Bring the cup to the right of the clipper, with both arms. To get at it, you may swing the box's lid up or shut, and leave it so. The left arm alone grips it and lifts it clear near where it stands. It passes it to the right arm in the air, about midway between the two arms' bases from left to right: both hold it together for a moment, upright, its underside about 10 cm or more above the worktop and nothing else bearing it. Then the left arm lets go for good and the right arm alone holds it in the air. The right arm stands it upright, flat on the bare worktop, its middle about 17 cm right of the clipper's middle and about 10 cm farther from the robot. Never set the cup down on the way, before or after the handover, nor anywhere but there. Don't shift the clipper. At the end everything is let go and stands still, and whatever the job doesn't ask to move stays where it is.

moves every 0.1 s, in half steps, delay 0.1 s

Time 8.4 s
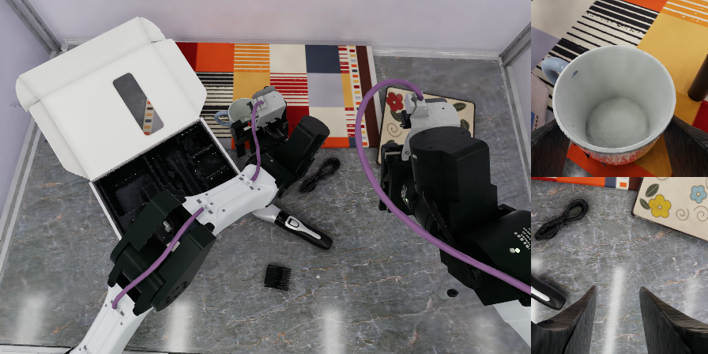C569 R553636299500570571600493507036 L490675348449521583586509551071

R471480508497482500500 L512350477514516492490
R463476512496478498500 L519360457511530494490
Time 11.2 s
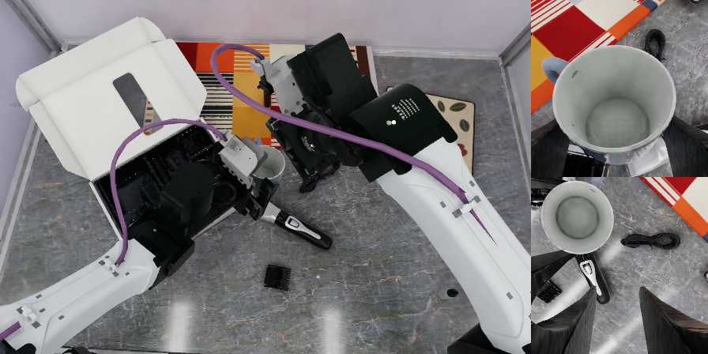C569 R516634308469587540578499563036 L502658309568533566570497429071

R481490502 L532408482525514480490
R481488502 L529412482525512480490
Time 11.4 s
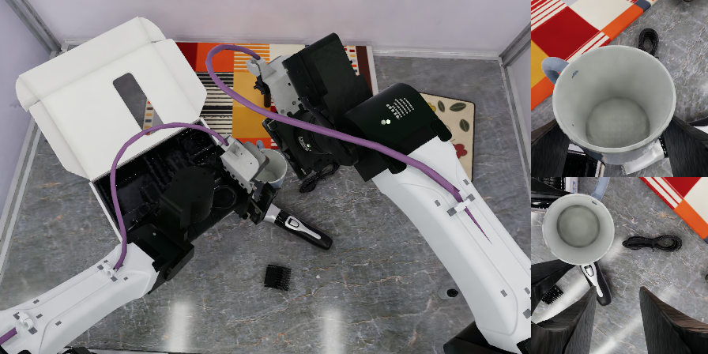C569 R515635308469587539578499563036 L503657307569532564569497427071

R481488502 L529416482523512481490
R480488501 L529414482523512481490
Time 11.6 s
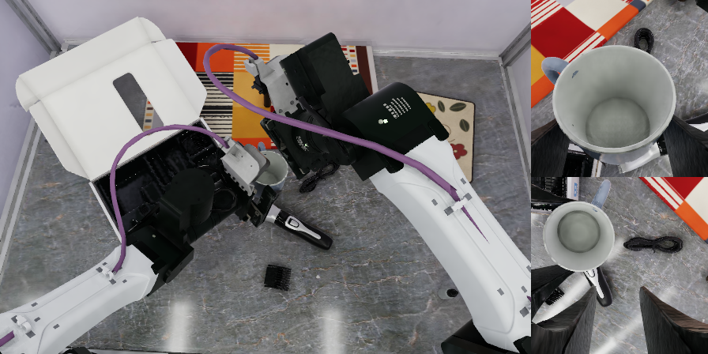C569 R514634308469587539578499563036 L503657306570532563568497427071

R484490500 L530412489525510480490
R489490499 L525412493525508480490
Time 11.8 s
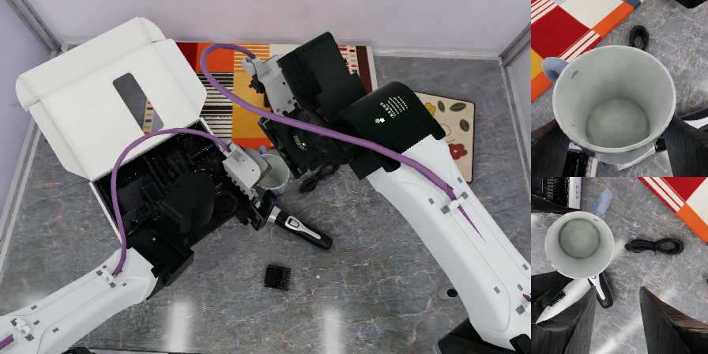C569 R513634308469586539577499563036 L504657304571532562567497426071

R492490499 L523414497523508481490
R492488499 L523414500523508481490
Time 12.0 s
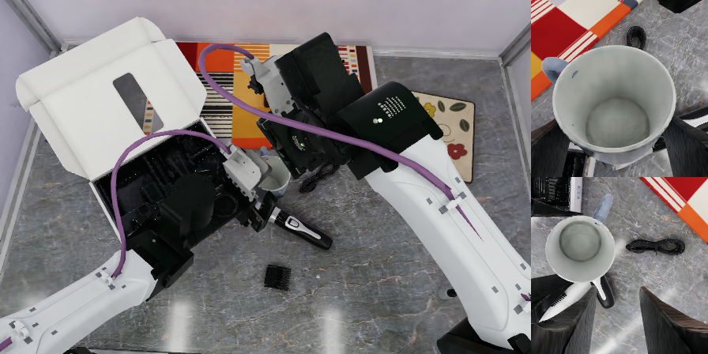C569 R513635308469587539577499563036 L504657304572532562566497425071

R492488499 L522412502523506481490
R492490499 L522412502523506481490
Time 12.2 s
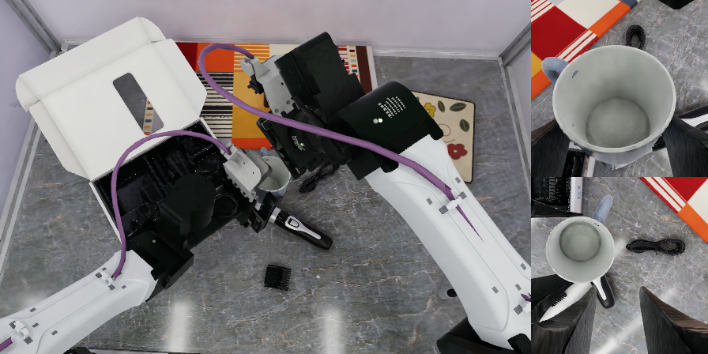C569 R513634308468586539578500563036 L504657303572532562566497425071

R494494499 L521418504523506481490
L519432505519504482490
